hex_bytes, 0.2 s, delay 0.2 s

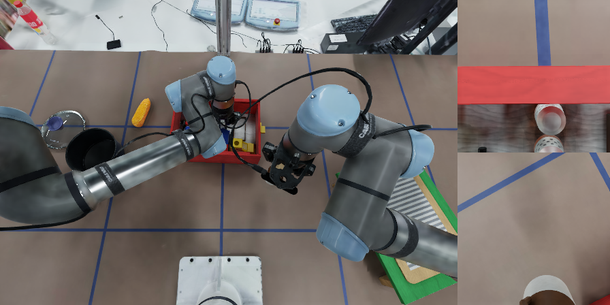R 153 579 177, 0 100 1, -87 -1 49, 30. L -13 758 406, 0 100 0, 100 0 -4, 19. Camera 788, 1 93 36, 100 -1 0

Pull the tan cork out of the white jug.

800800800800800800FF27FE8008058008008009F5
